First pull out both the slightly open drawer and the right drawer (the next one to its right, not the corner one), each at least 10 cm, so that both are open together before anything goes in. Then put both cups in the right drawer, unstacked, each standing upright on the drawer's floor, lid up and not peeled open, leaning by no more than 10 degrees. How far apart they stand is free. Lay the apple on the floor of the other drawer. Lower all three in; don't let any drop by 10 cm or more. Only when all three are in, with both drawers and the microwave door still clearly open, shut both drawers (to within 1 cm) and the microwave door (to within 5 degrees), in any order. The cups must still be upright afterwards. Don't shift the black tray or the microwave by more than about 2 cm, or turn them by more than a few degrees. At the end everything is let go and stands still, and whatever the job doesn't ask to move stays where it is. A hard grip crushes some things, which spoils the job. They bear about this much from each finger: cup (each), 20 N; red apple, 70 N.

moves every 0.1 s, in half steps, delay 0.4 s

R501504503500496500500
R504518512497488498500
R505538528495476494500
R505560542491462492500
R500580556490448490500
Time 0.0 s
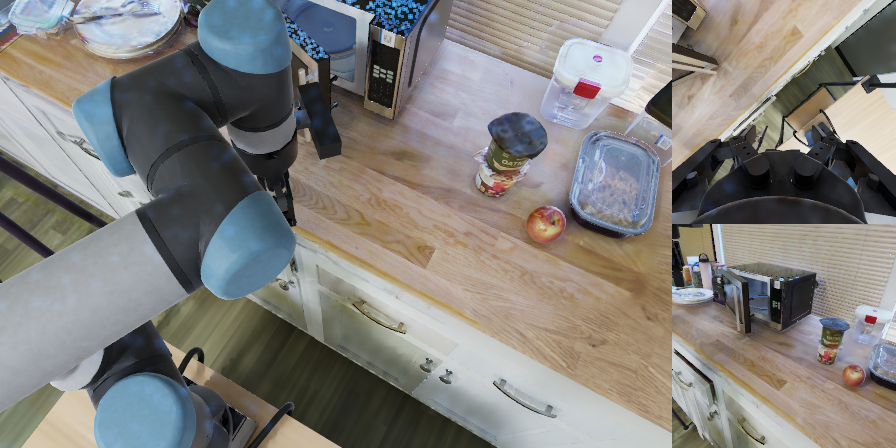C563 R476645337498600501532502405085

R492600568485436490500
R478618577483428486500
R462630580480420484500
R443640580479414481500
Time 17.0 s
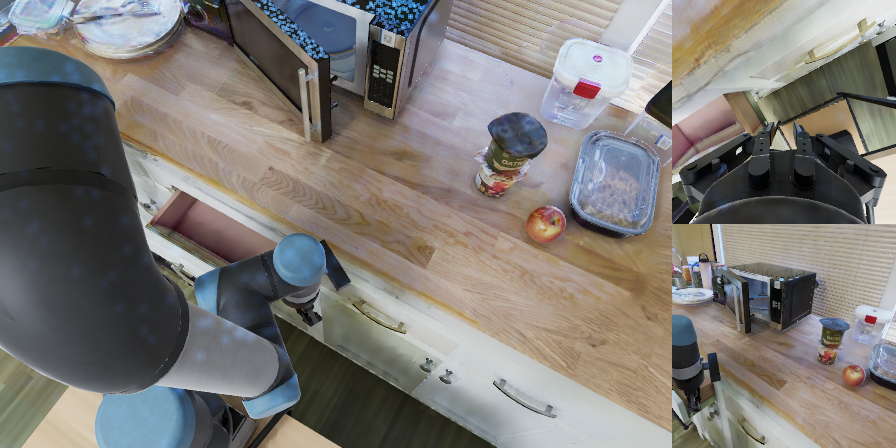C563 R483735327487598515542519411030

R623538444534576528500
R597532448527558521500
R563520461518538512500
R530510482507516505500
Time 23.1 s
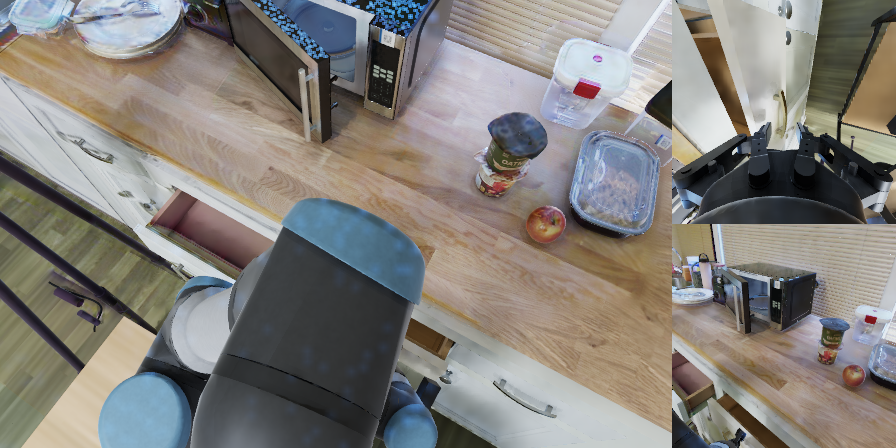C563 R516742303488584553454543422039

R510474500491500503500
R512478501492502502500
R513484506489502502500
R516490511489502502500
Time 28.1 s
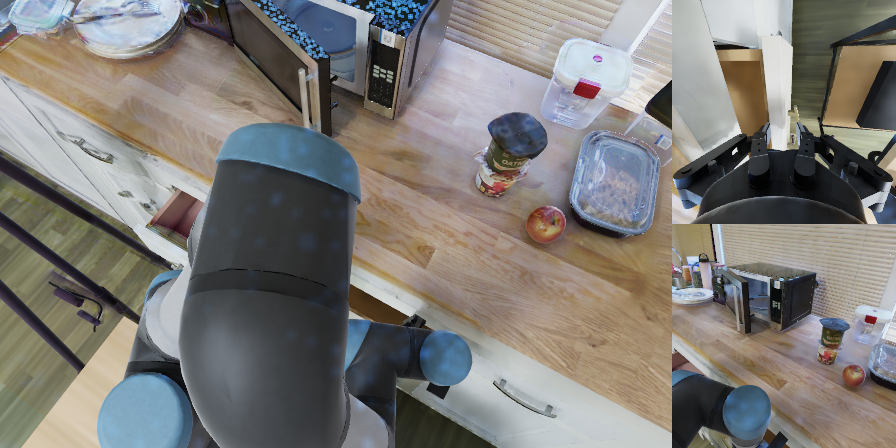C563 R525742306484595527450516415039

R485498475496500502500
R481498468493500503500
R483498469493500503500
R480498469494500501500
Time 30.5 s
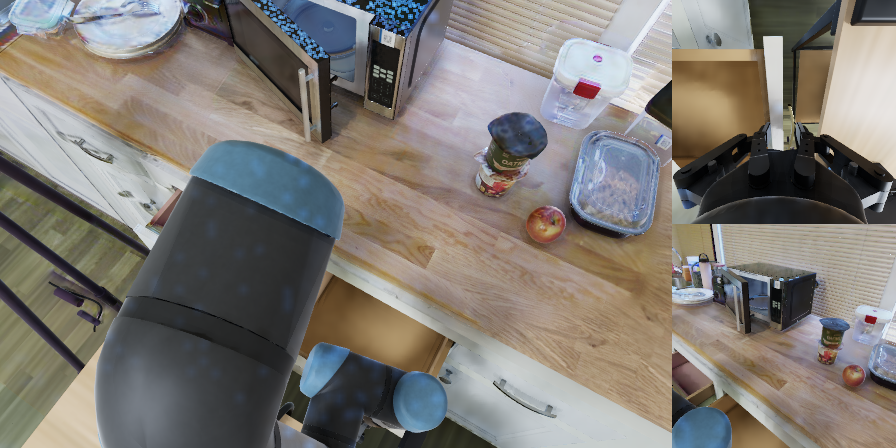C563 R508741278477597509449496414039

R492498487496500502500
R492498487
R492498490
R492500490
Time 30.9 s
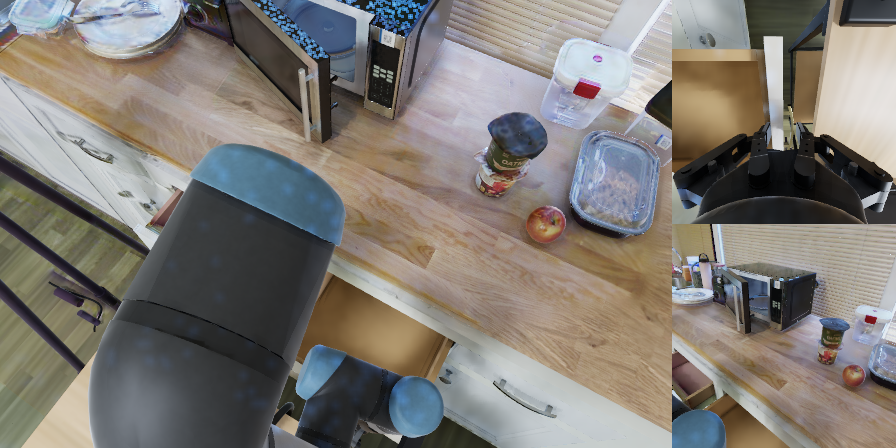C563 R507741276476597507450494414039

R494500491497500501500
R494498491
R494498491
R494498491
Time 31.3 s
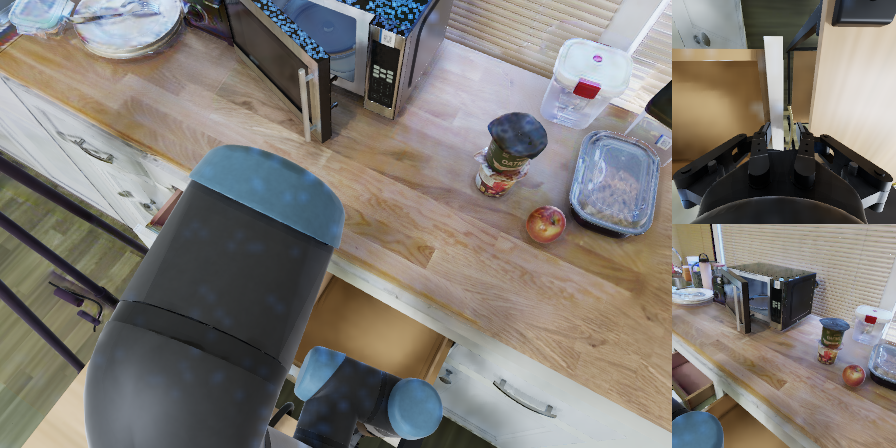C563 R506741275476597506450493414039

R496500492
R495500494
R495500494499500502500
R495500494
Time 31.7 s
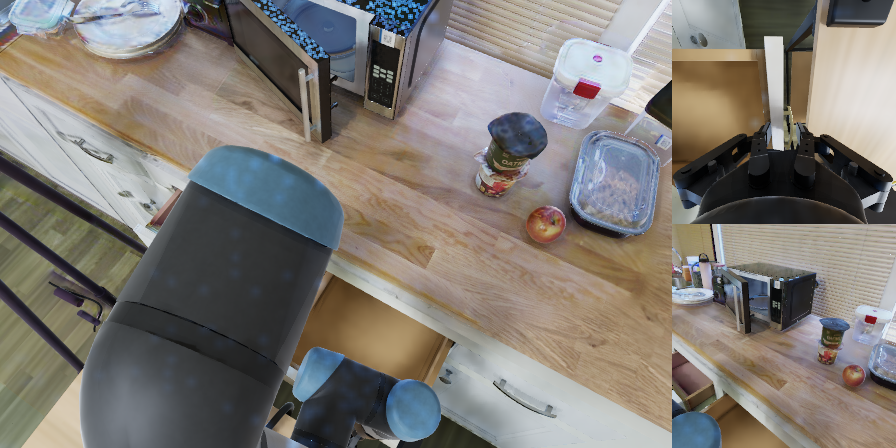C563 R505741273475597506450492414039

R496500492
R496500492497500501500
R496500492
R495500494
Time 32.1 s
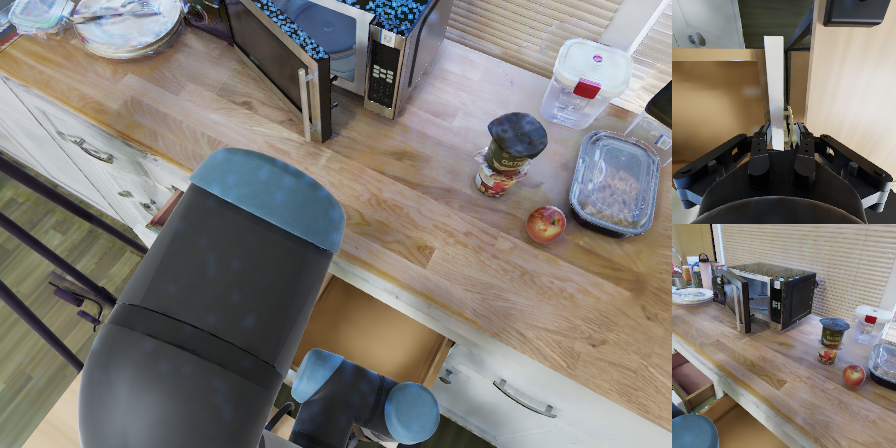C563 R505741273475597505450492414039

R495500494
R495500494
R496498495
hold
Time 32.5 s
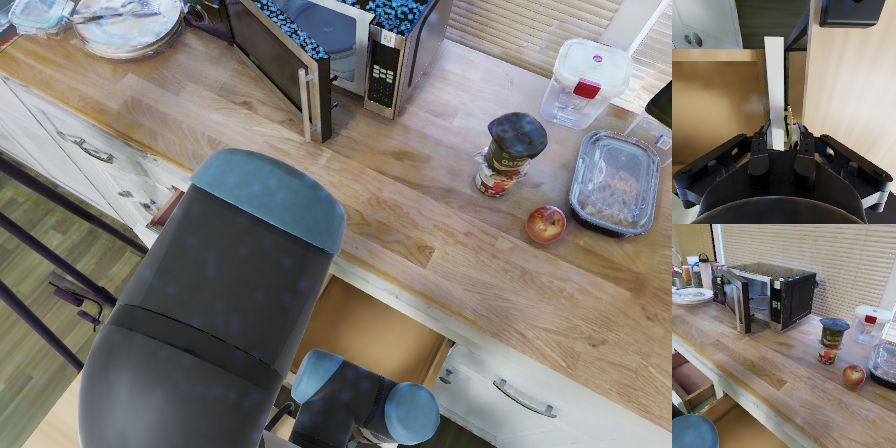C563 R504741272475597504450491414039

hold
hold
hold
hold
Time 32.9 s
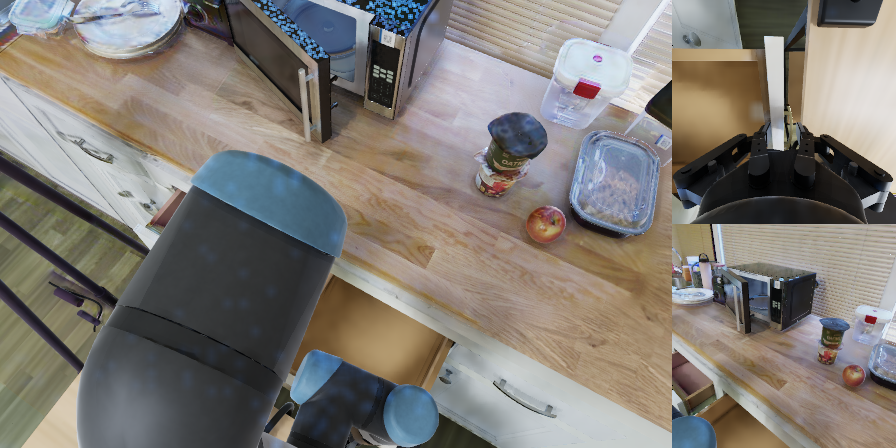C563 R504741271475597504450491414039

hold
R501490503
R503480507
R504470508
R507468507
R507476505
R508476506500500500540
R507474507500500500540
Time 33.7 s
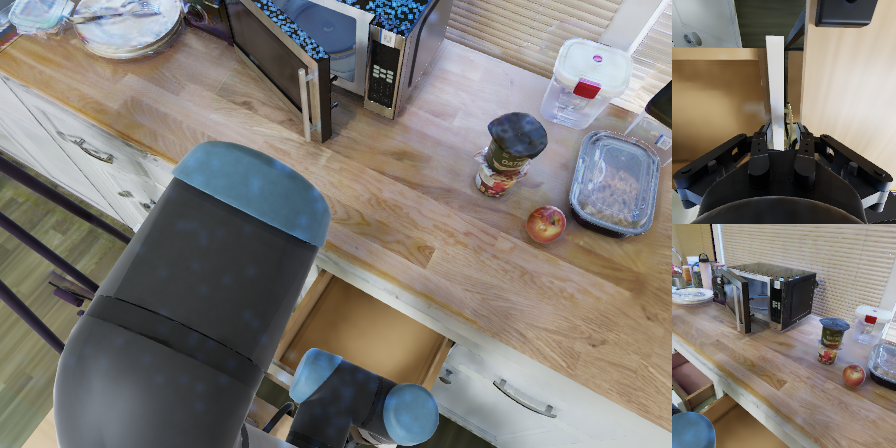C563 R504738272474597504450490414039

R507474507500500500540
R507474507498500499532
R508474506500500500521
R508474506501500498510
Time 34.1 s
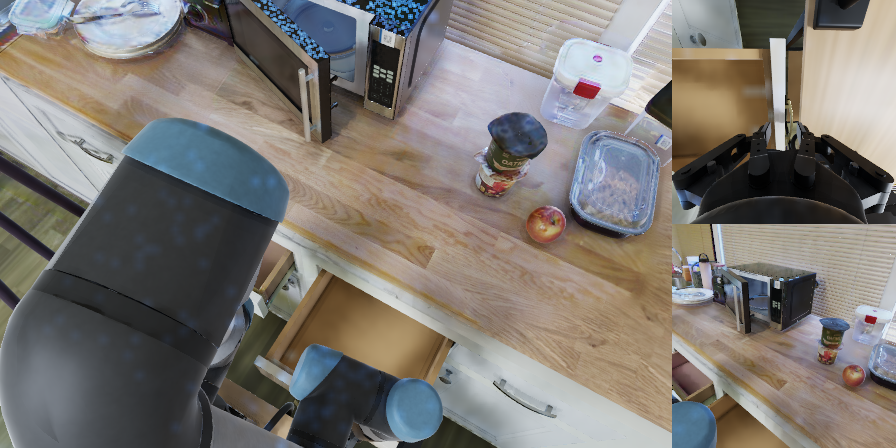C563 R504733272474596504450490414053

R508486503
R506496502
hold
hold
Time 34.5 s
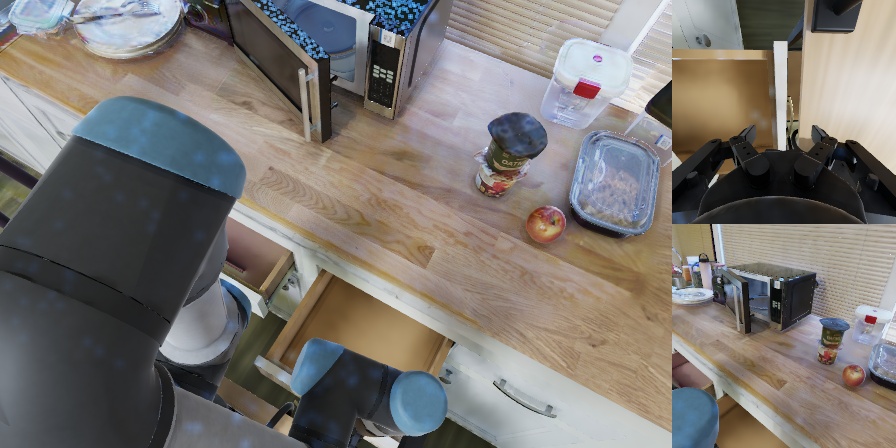C563 R505729273474596504450490414085

hold
R513498502499498497500
R544492506499490494500
R591484512501478488500
R640474526502464482500
R675466545506454477500
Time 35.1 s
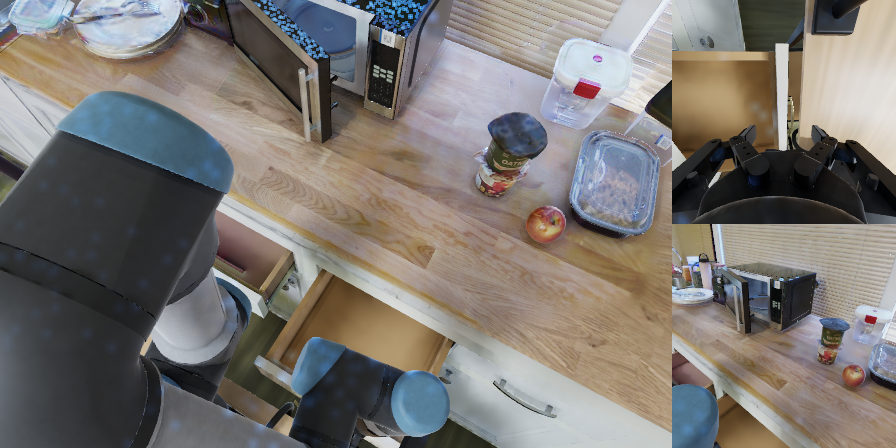C563 R505728273474597504450490414085

R701456575505446475500
R715448607507440473500
R720438642506434470500
R711434673507432468500
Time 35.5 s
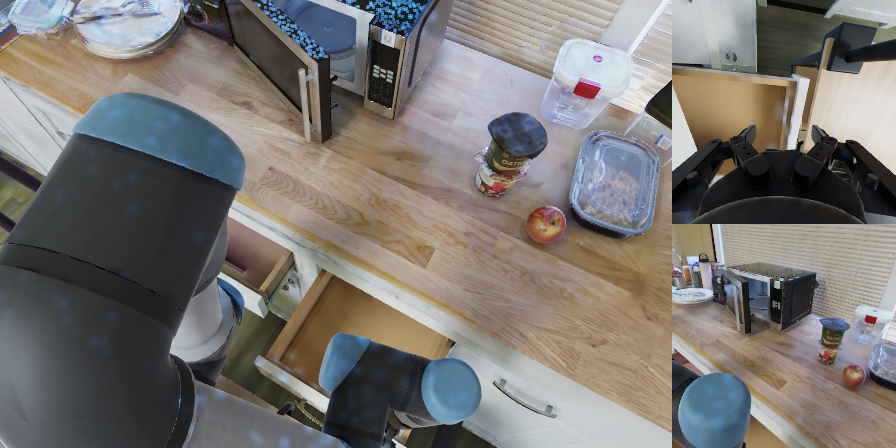C563 R527724277484599501466495406085

R692430698507432468500
R664430713508436471500
R635430717507438473500
R603436707507446476500
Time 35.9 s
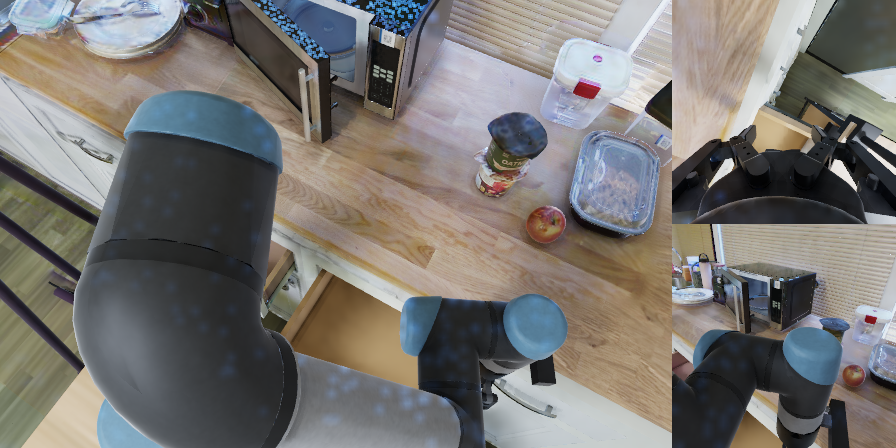C563 R566713300502600502505502400085

R571446683506454480500
R545460643506466485500
R524476592502478489500
R509492543501490496500
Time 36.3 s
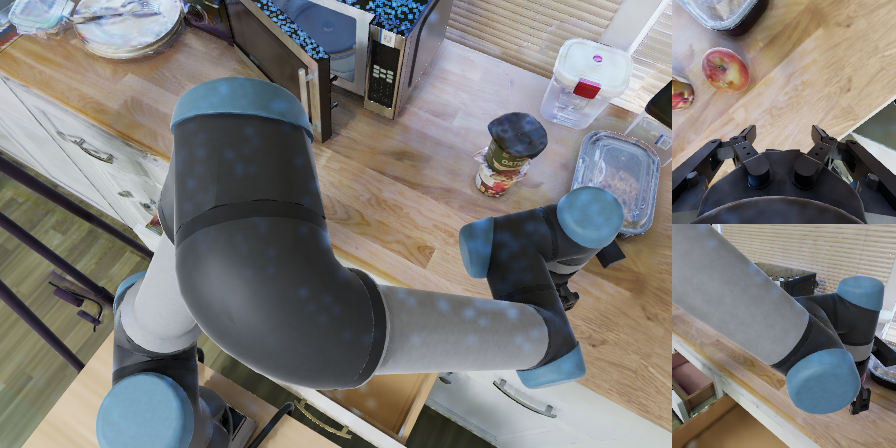C563 R592700337518598510542502409085

R501500513
R501504503
R501502503
hold
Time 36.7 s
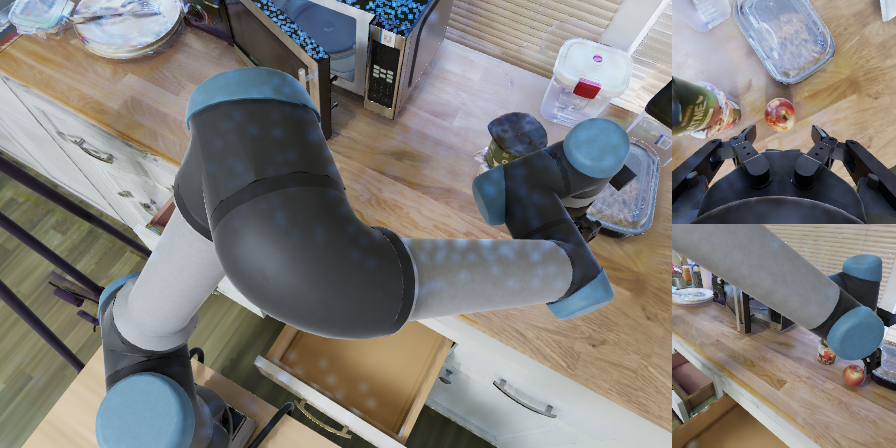C563 R598695356523596516556500417085

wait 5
R501512506
R503522509
R504522508
R505520506
R505522506
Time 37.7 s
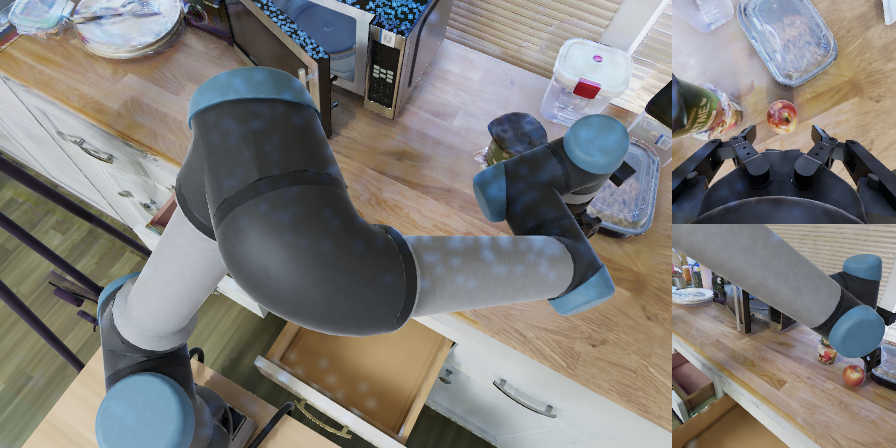C563 R598695357523596516556500417085

R505520506
R505520503
R505520503
R507522505
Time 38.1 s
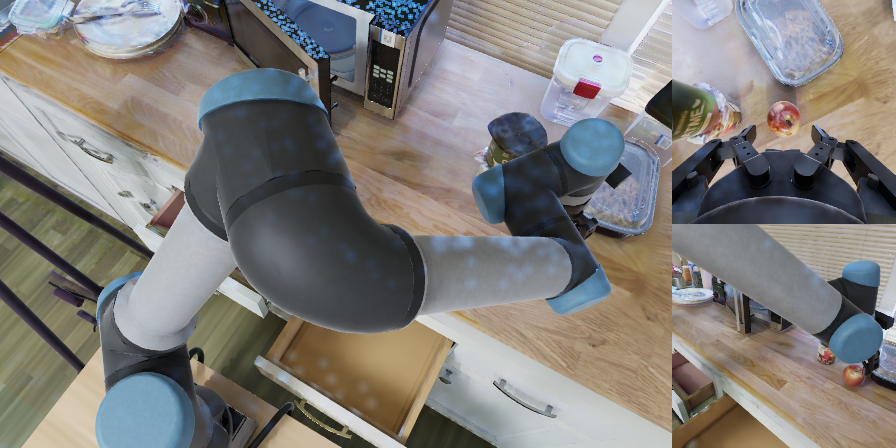C563 R599700358522596516557500418085

R505520503
R506518502
R506518502
R505516503
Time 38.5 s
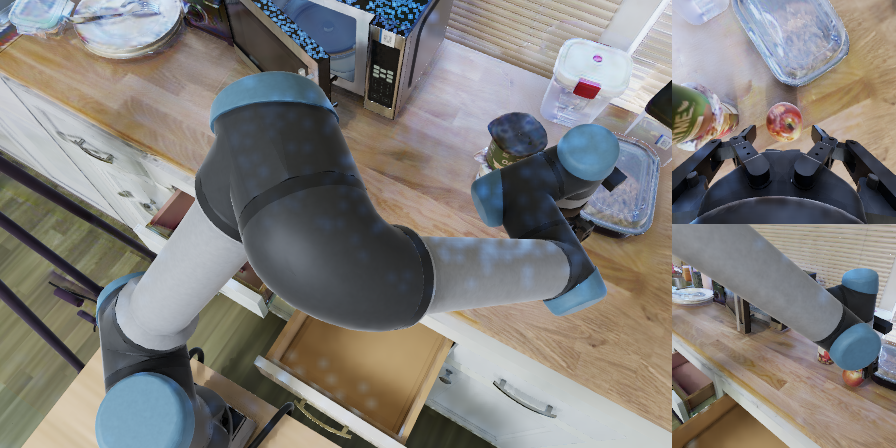C563 R600703359522596516557500418085

R503514502
R503512502
R504512501
R504512501
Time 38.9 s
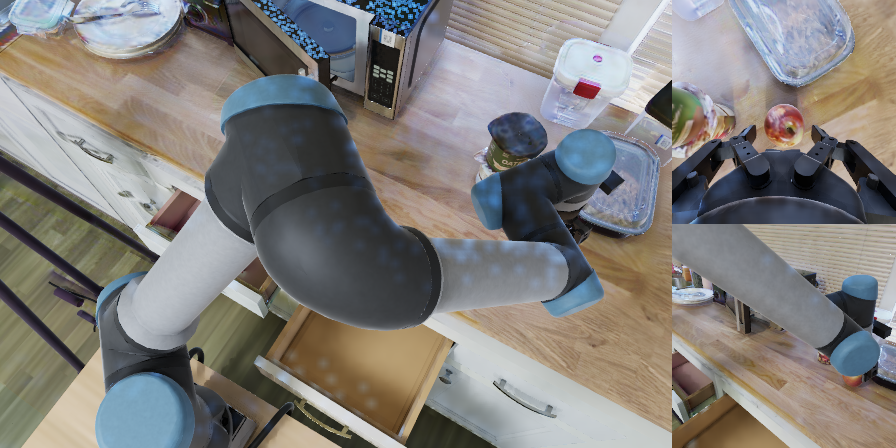C563 R601706360522596516557500418085

R503510499
R502508501
R502506501
R502508501
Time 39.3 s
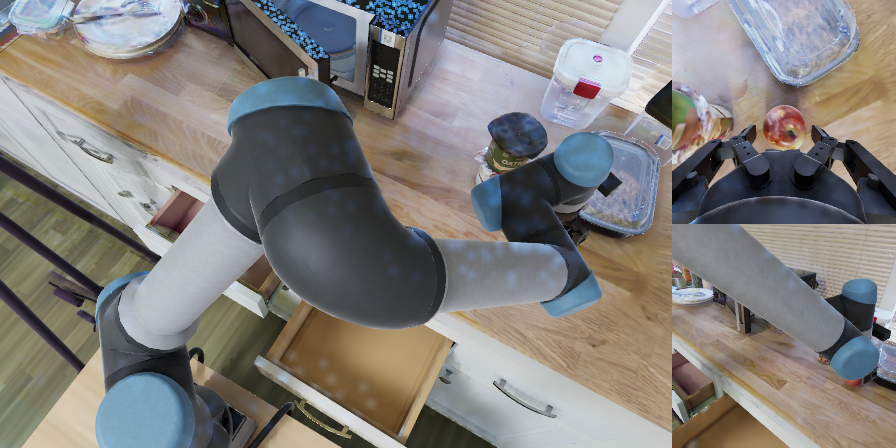C563 R601709360522596516557500418085

R503506499
R503506499
R503506499
R504506501
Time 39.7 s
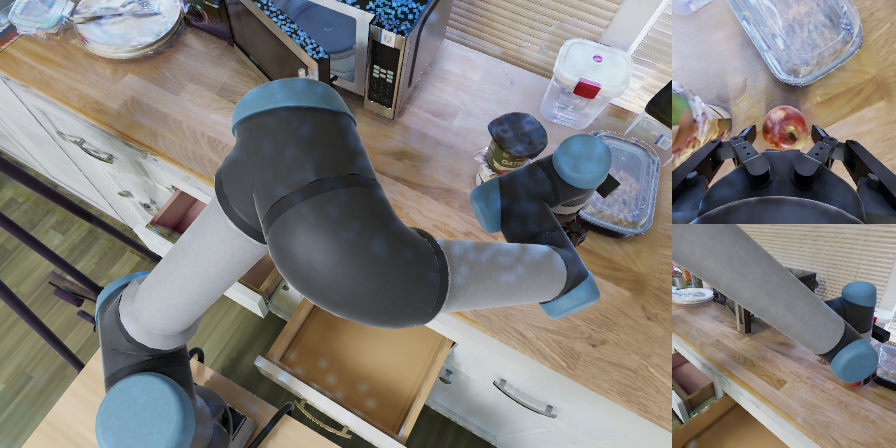C563 R601710360522596516557500418085

R504506501
R504504501
R502504501
R502504501
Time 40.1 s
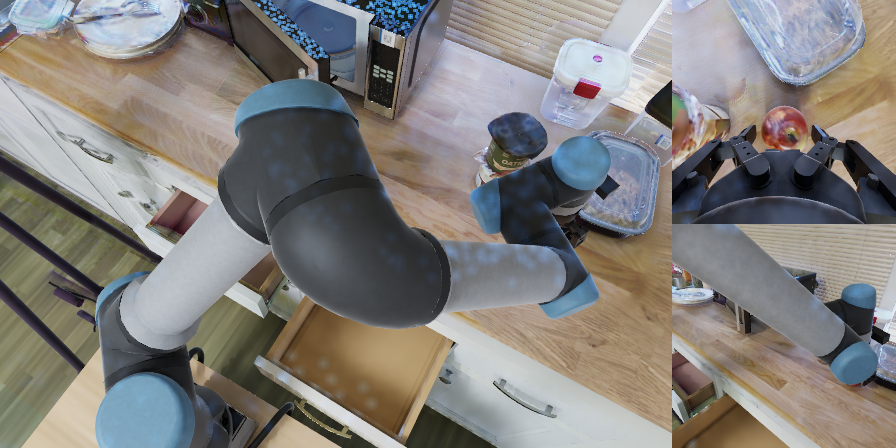C563 R602711360522596516557500418085

R502506501
R503506499
R503506499
hold
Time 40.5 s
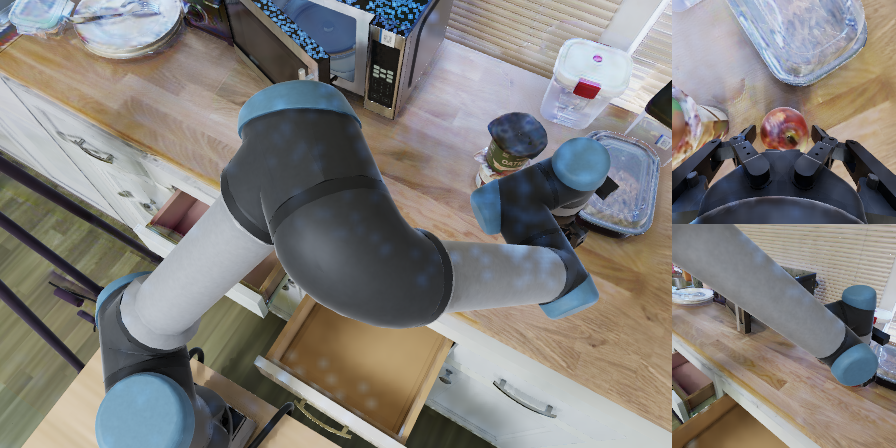C563 R602712361522596516557500418085

R503502499500500500460
R503500499500500500460
R501500498500500500460
R501500498500500500460
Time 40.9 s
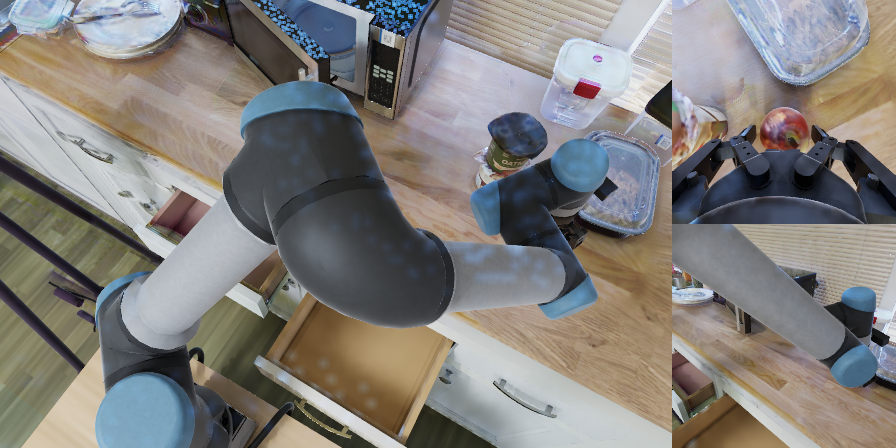C563 R602713361522596516557500418085

R500500500500500500460
R500500500500500500460
hold
hold
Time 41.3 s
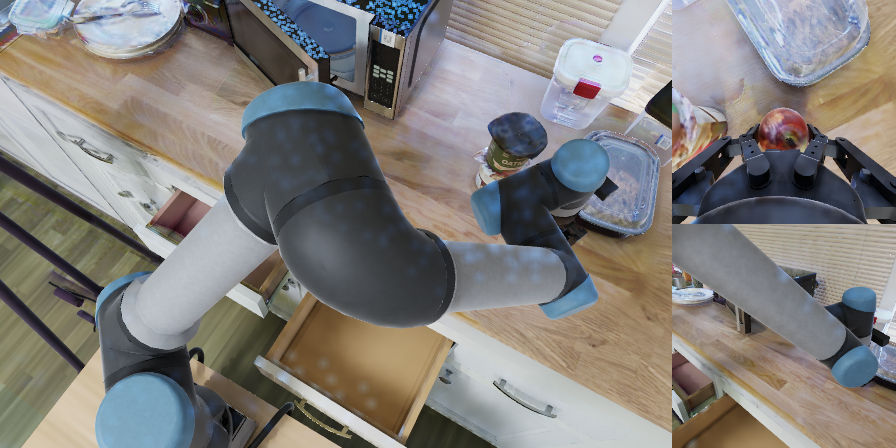C563 R602713361522596516557500418068

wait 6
R481466482
R441408447
R424384433
R449420455
R485472487
hold
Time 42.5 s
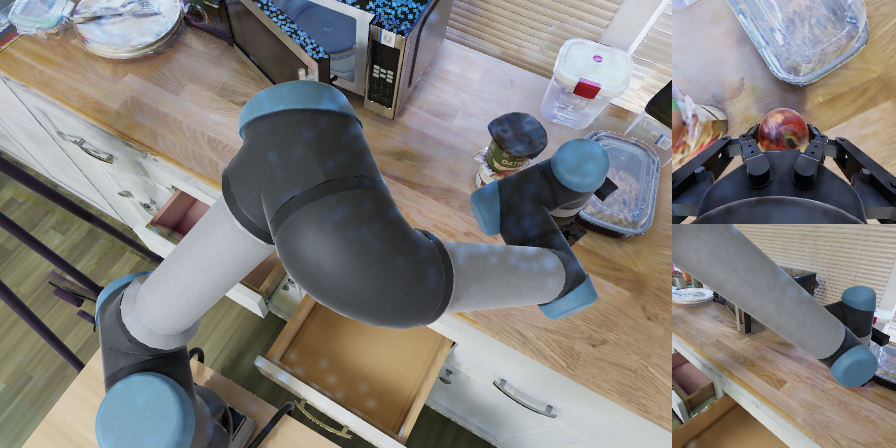C563 R599708358522596516557500418068

hold
hold
R486498510
R447500539500496500490
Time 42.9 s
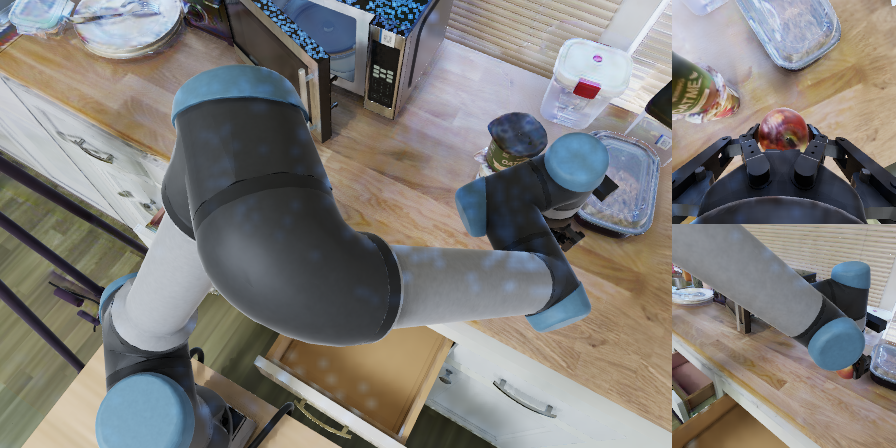C563 R592698352522596516557500418068

R386502577500490500490
R321504608500486500490
R263504618500482500490
R214508611500480500490
R303504568500486500490
R283510550500484500490
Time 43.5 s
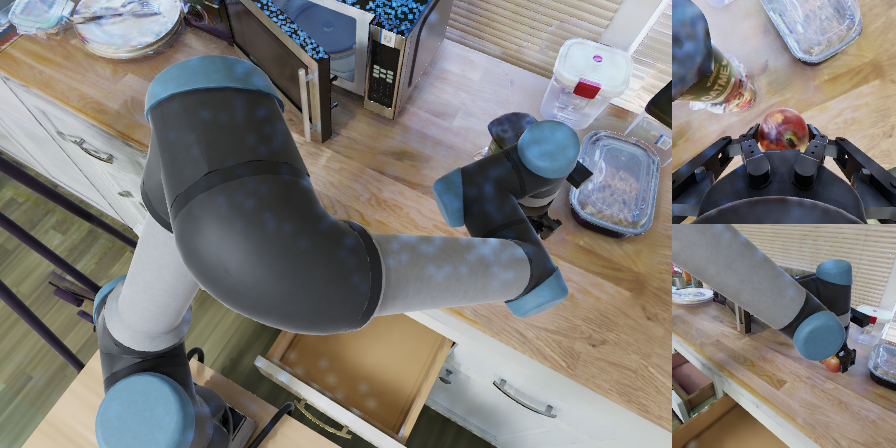C563 R575699363521596517561500421068

R249514529500482500490
R273514523500484500490
R279514496501484498490
R264520469501482498490
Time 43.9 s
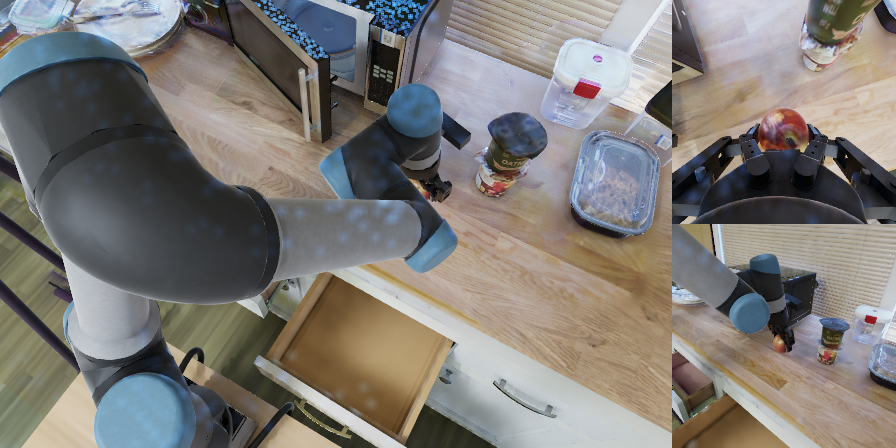C563 R537700377519596519568501427068

R286518469501482498490
R311518447501484498490
R317522427501484498490
R270532393500480500490
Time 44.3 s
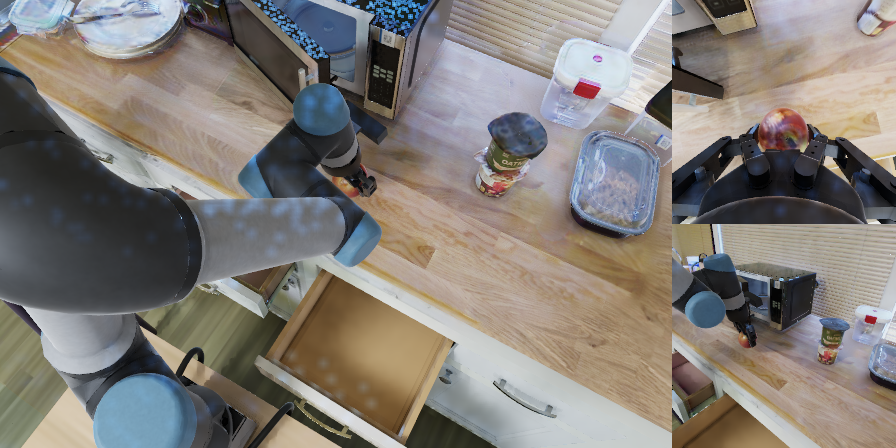C563 R489704378517596521576501436068

R321526396501484498490
R373520413501486498490
R424512441501492498490
R469506474
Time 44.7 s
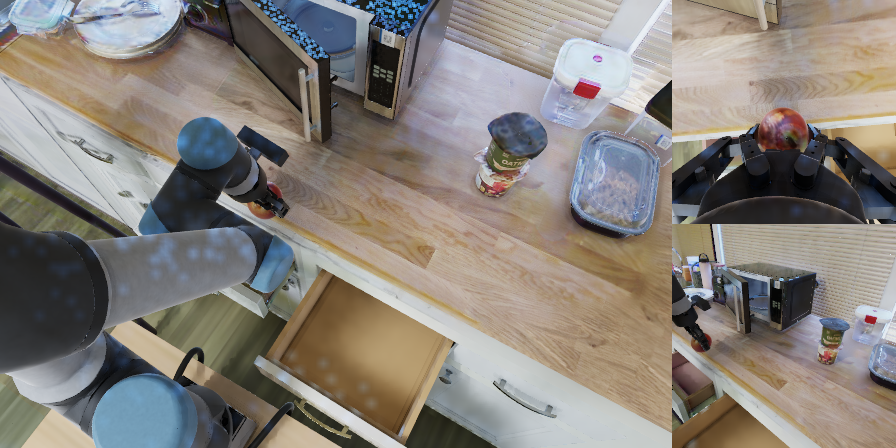C563 R453708365515596523583501444068

R492502494
hold
hold
hold
